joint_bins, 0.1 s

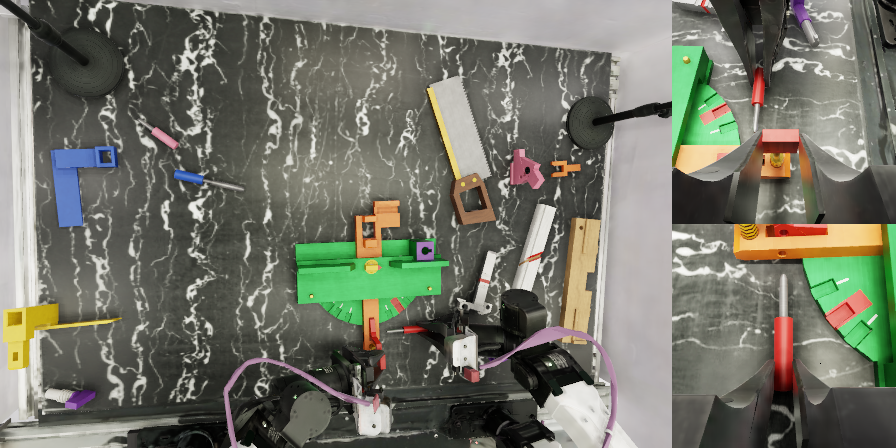R joints 12 89 32 -18 -59 -70, 207 -127 19, -5 86 -50, 100 5 -3, 13. L joints -45 87 21 49 40 11, 173 -19 87, 6 -97 -22, -100 -6 1, 25. Camera 458 179 723, -6 -18 -98, 2 -98 18

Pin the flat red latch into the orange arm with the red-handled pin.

128 128 128 128 128 128 0 128 129 125 133 128 128 0
